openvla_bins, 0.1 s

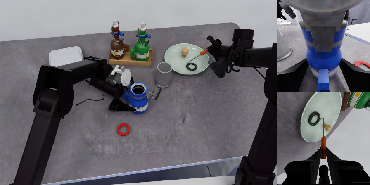R 297 -179 901, -32 -28 91, -68 -60 -42, 14. L -6 36 831, 88 47 2, -38 74 -56, 74. Camera 717, 0 -60 -80

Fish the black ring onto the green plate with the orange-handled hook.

128 129 128 129 127 130 0 128 128 128 128 128 128 94
